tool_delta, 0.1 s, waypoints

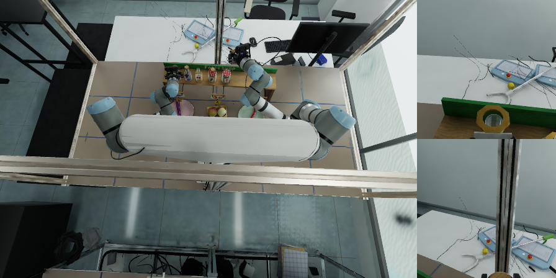R 152 996 891, -32 43 84, 93 0 36, 32. L -260 1184 883, -7 51 86, 100 0 8, 40. Camera 1540, -1 96 29, 100 1 0

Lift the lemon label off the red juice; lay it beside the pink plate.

R500500500500500499486 L508501485499501501487
